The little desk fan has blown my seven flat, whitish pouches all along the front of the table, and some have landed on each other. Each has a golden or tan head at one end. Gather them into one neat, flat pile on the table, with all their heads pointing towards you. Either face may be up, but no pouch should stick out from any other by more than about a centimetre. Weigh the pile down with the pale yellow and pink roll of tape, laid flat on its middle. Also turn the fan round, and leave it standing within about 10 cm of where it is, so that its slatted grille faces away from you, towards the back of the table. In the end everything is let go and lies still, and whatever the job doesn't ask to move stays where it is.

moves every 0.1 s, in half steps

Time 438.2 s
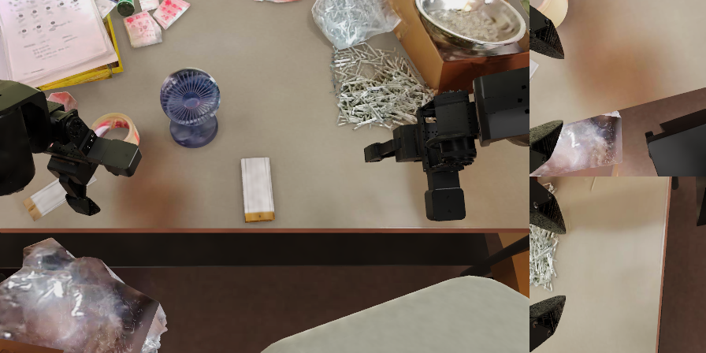C563 R565676350497594534400500491077e628591279 L422689335503600499473500404077e406584260

hold
hold
hold
L491500505500492498500e500502500
L468502519502472496500e502508502
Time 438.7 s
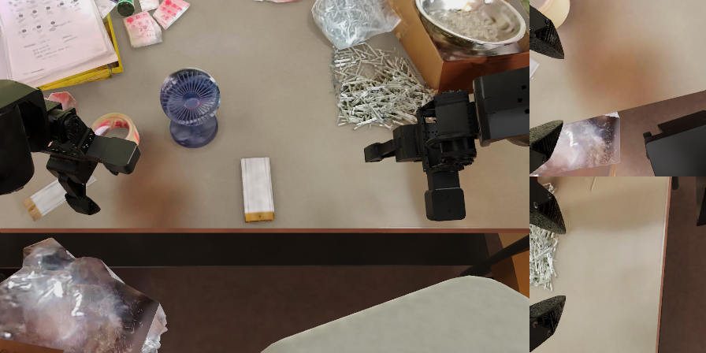C563 R565676350497594534400500491077e628591279 L421689336505600499478500402077e406584260

L434504534505446494500e504514504
L410508537505426490500e505520507
L392510531503416490500e507524507
L386510519503414490500e509526507
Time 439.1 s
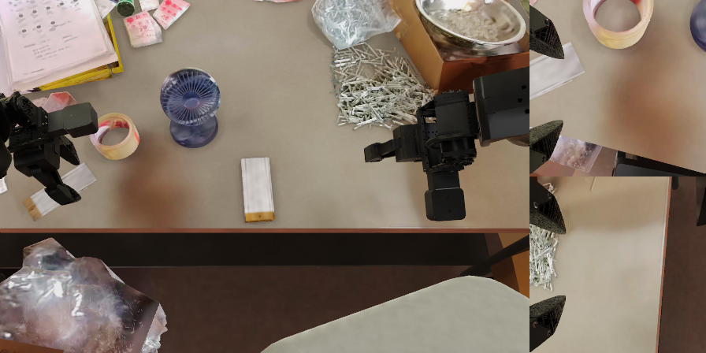C563 R565676350497594534400500491077e628591279 L403691342511599506532502405077e407588261

L399510508503422490500e507524507
L418508496501438492500e508520505
L450506495501462494500e506514505
L478502498500486498500e504506502
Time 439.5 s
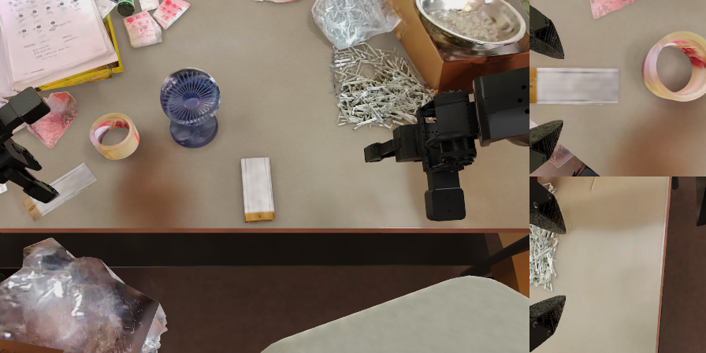C563 R565676350497594534400500491077e628591279 L389692342513598512565500424077e408591262

L494500501
hold
hold
hold
L500510502
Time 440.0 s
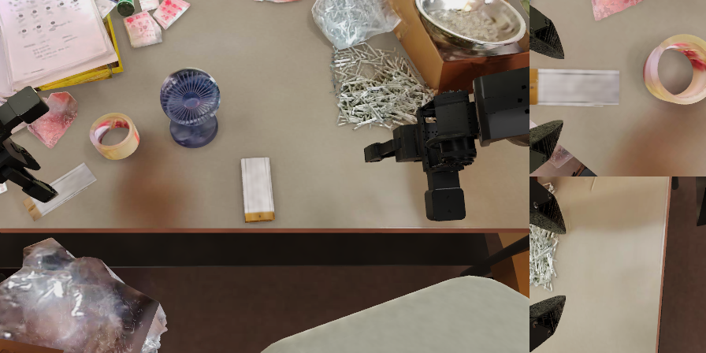C563 R565676350497594534400500491077e628591279 L389692342513598512565500424077e409592262

L502518504
L502520504
L502520504
L500520504
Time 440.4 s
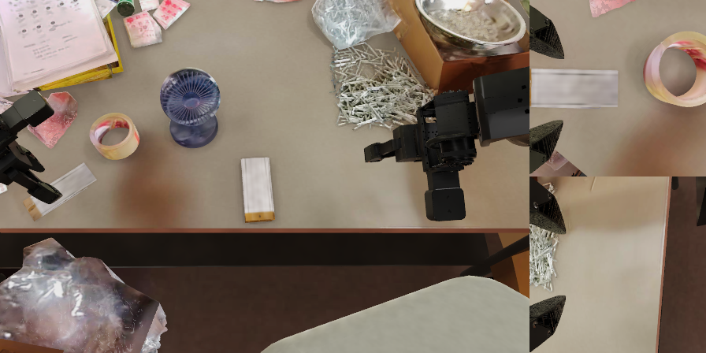C563 R565676350497594534400500491077e628591279 L389696343513598511565500424077e411595264

L500522502
L500522502
L500522502
L500520500
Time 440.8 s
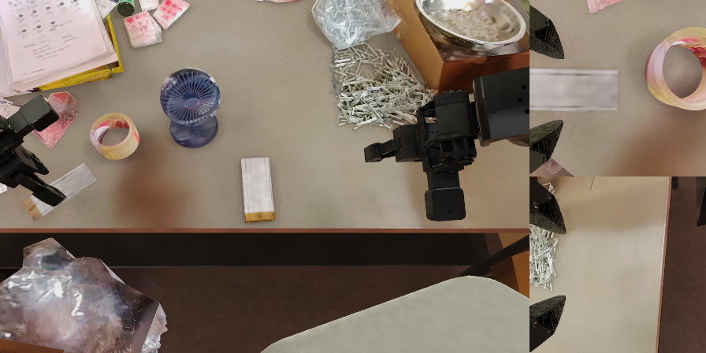C563 R565676350497594534400500491077e628591279 L389700343513598512565500424077e414598266

L500520500
L500518500
L502514500
L500510500
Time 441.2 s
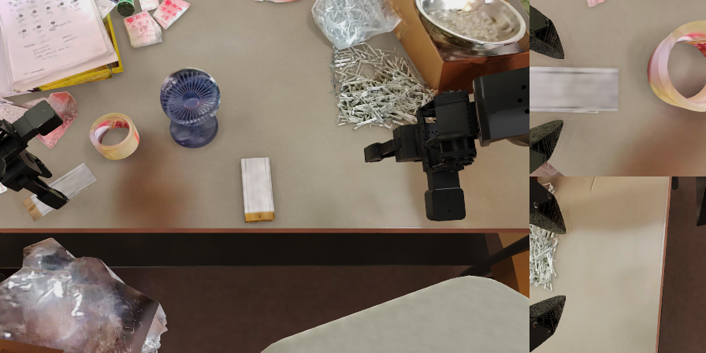C563 R565676350497594534400500491077e628591279 L389704343513598511565500424077e416601267

L500508500
L500504500500500500485
L500500500500500500485
L500498500500500500477
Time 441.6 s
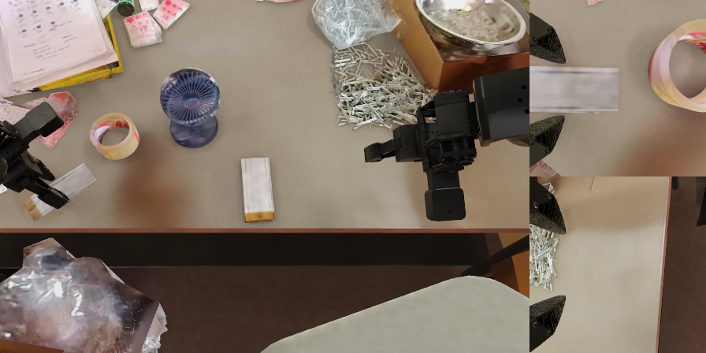C563 R565676350497594534400500491077e628591279 L389704343513598511565500424064e416602267

L500498500500500500484
L498500500500500500480
L498502498500500500484
L498500498500500500485
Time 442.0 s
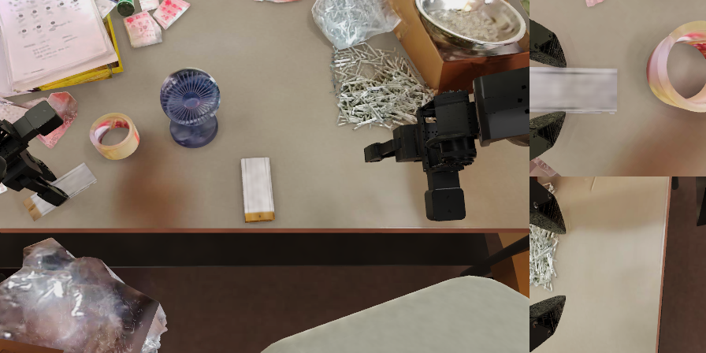C563 R565676350497594534400500491077e628591279 L389704344513598512565500424057e416602267

L498500498500500500485
L498490498
L498480498
L498472502
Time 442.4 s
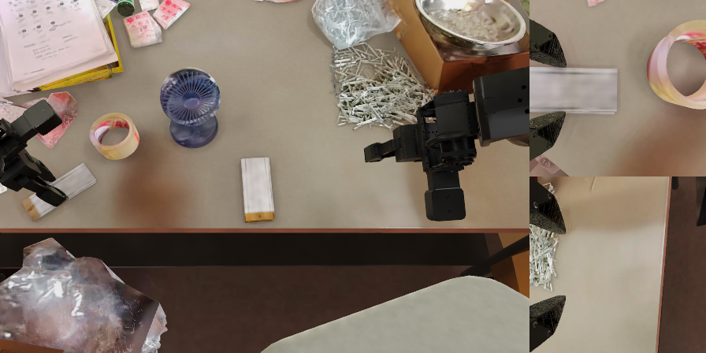C563 R565676350497594534400500491077e628591279 L390702343514598511565500424057e414600266

L498472504
L498472504
L498472504
L498472502
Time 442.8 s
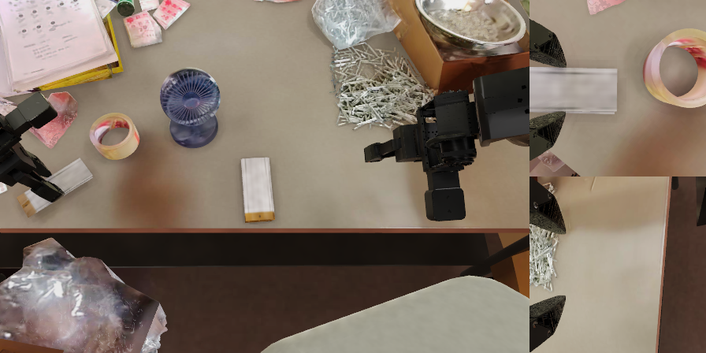C563 R565676350497594534400500491077e628591279 L390697343513598511565500424057e412596265

L498472502
L498482502
L498492502
L498496500
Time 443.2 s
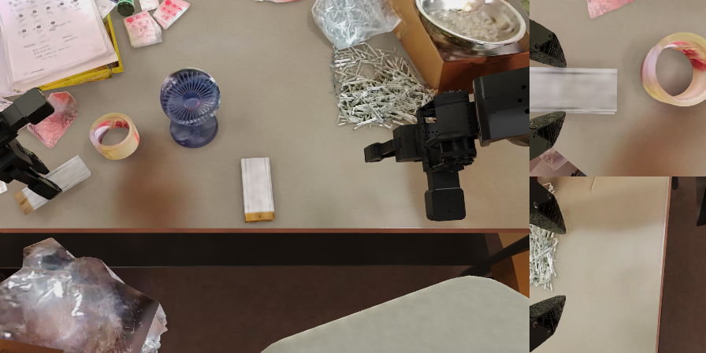C563 R565676350497594534400500491077e628591279 L390695343514598511565500424057e411594264

L496496500
L498496502
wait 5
L504492498
L508484497500498500490
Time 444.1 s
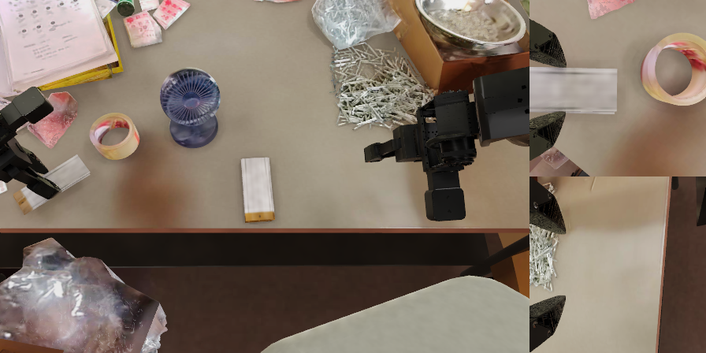C563 R565676350497594534400500491077e628591279 L390693343513598511565500424057e410593263

L513478495500496500490
L517476496
L516476498500498500490
L516476498500496500490
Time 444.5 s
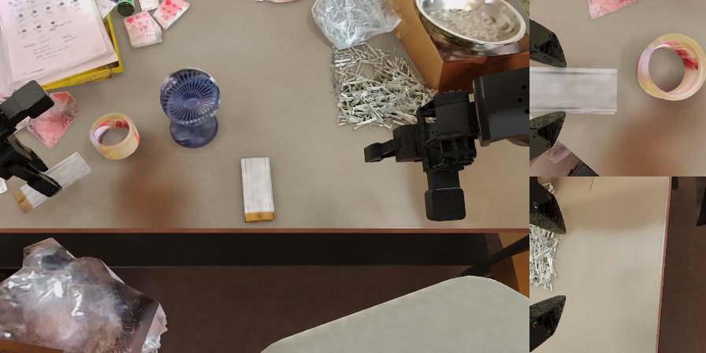C563 R565676350497594534400500491077e628591279 L393689342513599511567500426057e408589261

L517476496
L519476496502496500490
L512484497
L515484495500498500490
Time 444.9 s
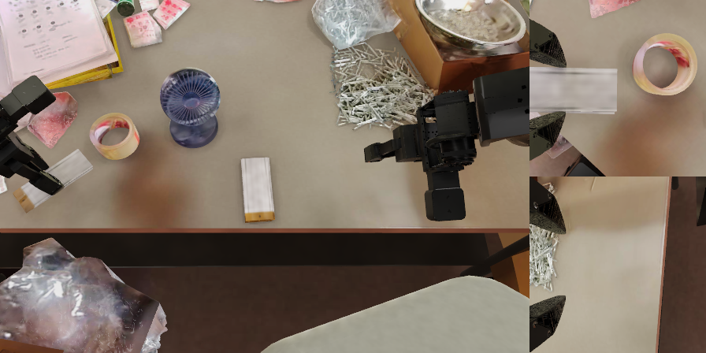C563 R565676350497594534400500491077e628591279 L395685341512599512569500428057e406585259

L517480496500496500490
L520478496500496498490
L516484500
L514484499502496500490
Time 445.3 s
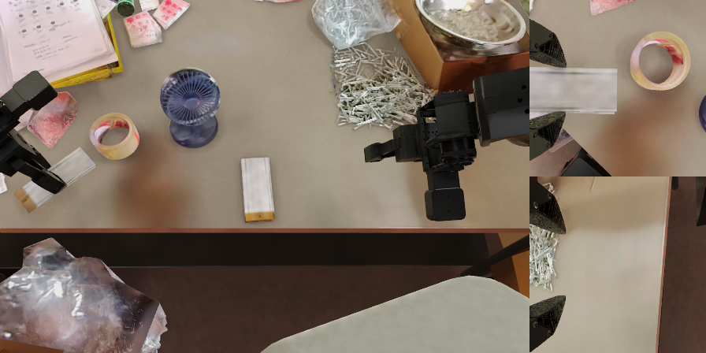C563 R565676350497594534400500491077e628591279 L398681340512599512571500430057e404583258

L519482496
L524478496500496498490
L518484498
L516484498502496500490
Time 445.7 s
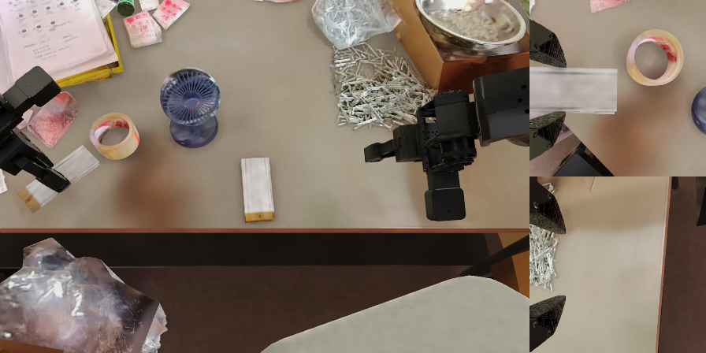C563 R565676350497594534400500491077e628591279 L402678339512599512573500432057e404581256

L521484494
L526480497502496500490
L518486500
L518486498500496498490
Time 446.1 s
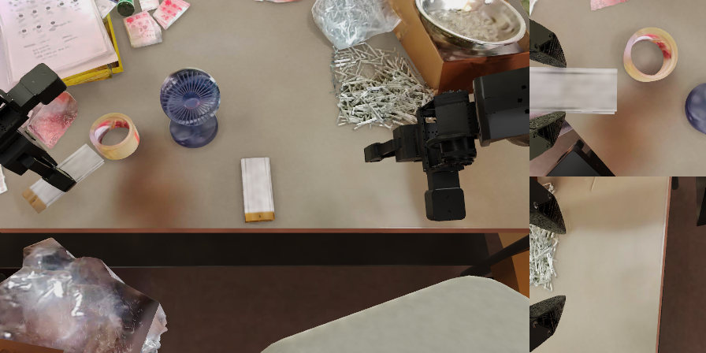C563 R565676350497594534400500491077e628591279 L405675338511599513575500434057e403580255

L521486494500494500490
L526484497500494500490
L520488498
L520490498502498500490
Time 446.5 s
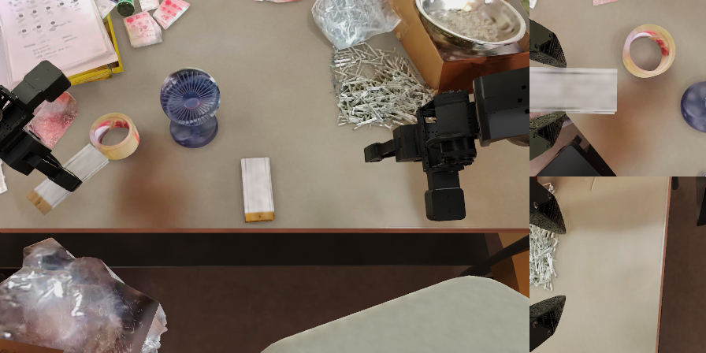C563 R565676350497594534400500491077e628591279 L409673336510599513578500437057e403579255

L526490497502496500490
L529486495500494498490
L518490498
L520492498502496500490
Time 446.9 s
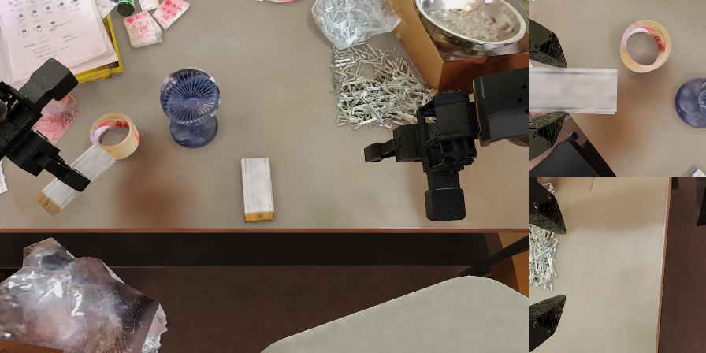C563 R565676350497594534400500491077e628591279 L413671335510598514580500440057e403578255

L527492495500494500490
L531490493500496500490
L522494498
L524496498500496500490
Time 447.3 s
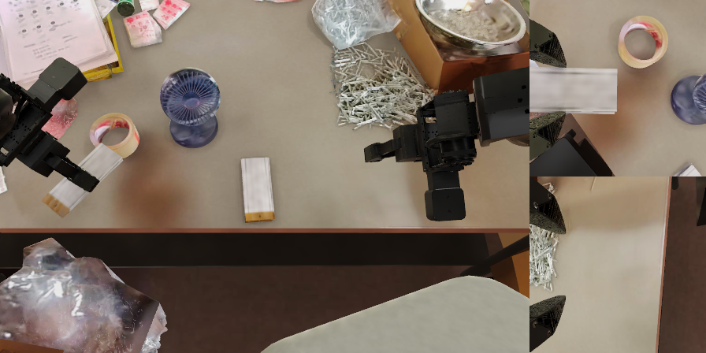C563 R565676350497594534400500491077e628591279 L418670334509599514582500443057e403578255

L527496495500494500490
L532494497500494498490
L524496498
L522498498500498500490
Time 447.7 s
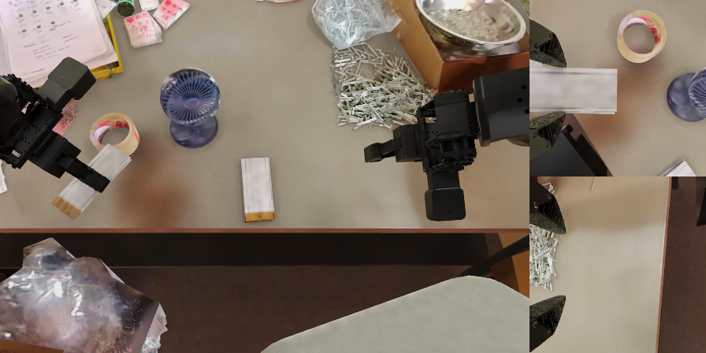C563 R565676350497594534400500491077e628591279 L423669333509598515585500447057e403578256

L527498495500494500490
L535496495500494500490e507488509
L522496500e507484507
L516498502500496502490
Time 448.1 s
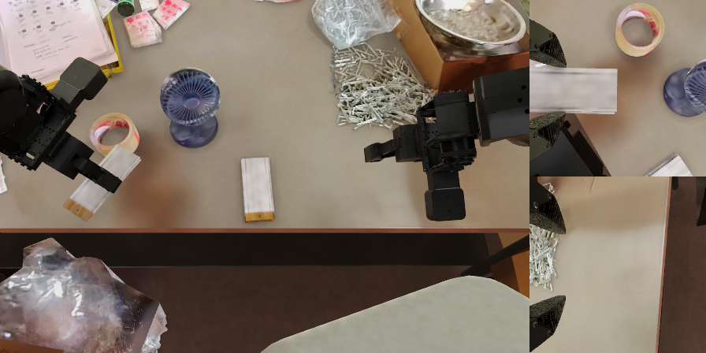C563 R565676350497594534400500491077e628591279 L428669333509598515587500450057e404577257

L522500496500494500490
L530498497500494500490
L520498498
L522500500500496500490e507486507
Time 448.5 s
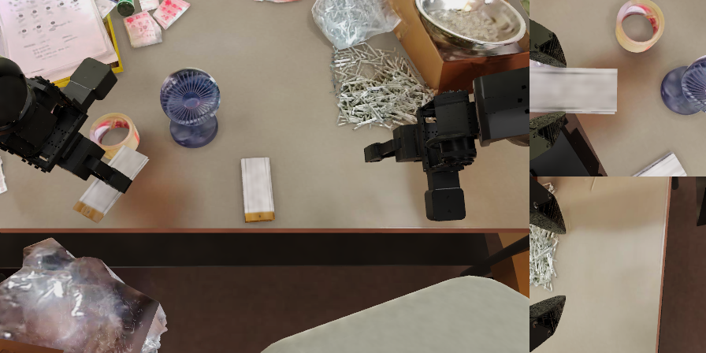C563 R565676350497594534400500491077e628591279 L433668332508598515589500454057e405577258

L526500499500494500490e507484507
L524500498500494502490
L518500500
L520500500500496500490
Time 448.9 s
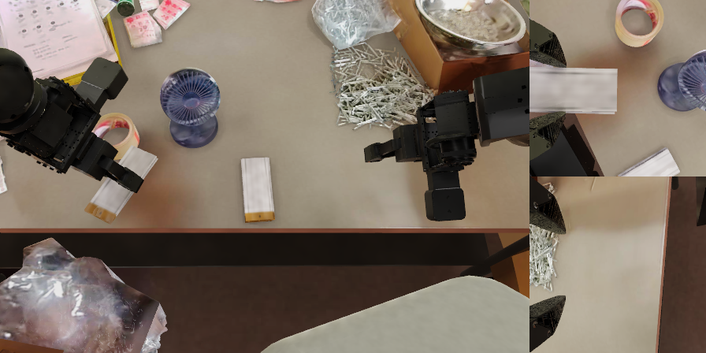C563 R565676350497594534400500491077e628591279 L437668332507598516591500458057e407576260

L526500499500494500490
L530502499500494500490
L520502500
L518502498500496502490e509486507
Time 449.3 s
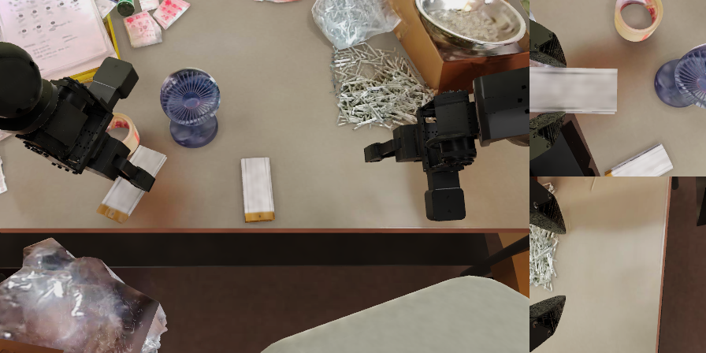C563 R565676350497594534400500491077e628591279 L442668332507598516593500462057e408576261

L526502499500494502490e511486509
L528500499500496502490
L520500500
L520500500500496500490
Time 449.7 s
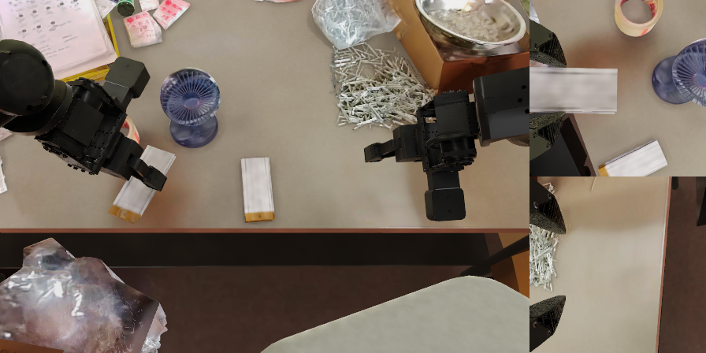C563 R565676350497594534400500491077e628591279 L447668332506598517594500466057e409574262

L526500501500494500490
L530502501500494500490
L522502500
L522502500498496500490
